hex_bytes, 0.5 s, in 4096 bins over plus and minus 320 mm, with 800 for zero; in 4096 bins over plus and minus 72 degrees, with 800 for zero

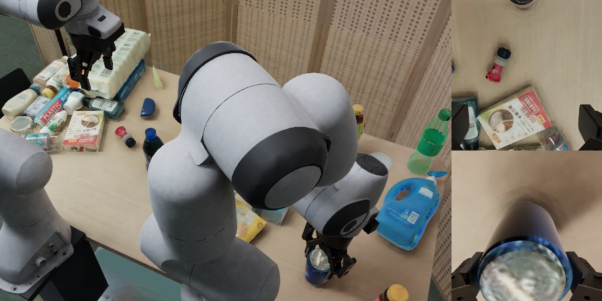R 226 957 494, -16 98 -12, 57 -1 -82, 60. L -323 713 886, -1 100 1, -44 1 -90, 85. Camera 1023, 0 75 67, 100 0 0

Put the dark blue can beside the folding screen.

81B8257F58007FB7F6000800800800800800800003
